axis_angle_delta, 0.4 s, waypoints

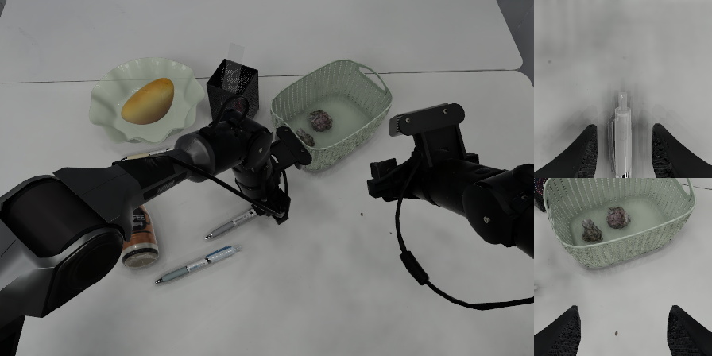R 352 -194 178, 66 20 -73, 29 -96 0, 53. L 372 -9 26, 9 -14 -99, -85 -53 0, 33. Camera 22 -14 695, 51 0 -86, 1 -100 0

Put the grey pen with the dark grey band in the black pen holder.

right position: 0.0 0.0 0.0; rotation: -0.10 0.56 0.83 0.8; gripper: 5.4
left position: 0.1 -0.1 -1.1; rotation: -0.69 -0.65 0.32 0.8; gripper: 3.2
